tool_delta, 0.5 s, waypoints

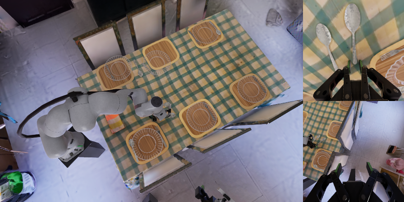R 289 1011 -163, 31 88 37, 76 1 -65, 88. L 25 1400 323, -1 100 1, -4 0 -100, 33. Camera 1412, 0 96 29, 100 0 0

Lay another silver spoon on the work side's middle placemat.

L501500499500500500467
